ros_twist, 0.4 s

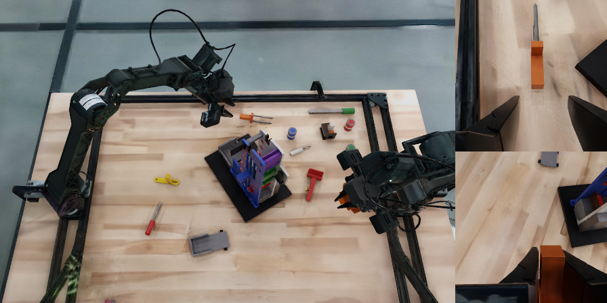R -50 -241 218, -13 56 -82, 92 37 11, 12. L 297 12 62, -10 -65 -75, -99 14 0, 37. Camera -310 11 1041, 43 1 -90, 0 -100 -1

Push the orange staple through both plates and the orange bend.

right_twist: {linear: {x: 0.000, y: 0.000, z: -0.002}, angular: {x: 0.00, y: 0.00, z: 0.00}}
right_gripper: {position: 0.000}
left_twist: {linear: {x: 0.000, y: -0.024, z: -0.025}, angular: {x: 0.00, y: 0.00, z: 0.00}}
left_gripper: {position: 0.037}
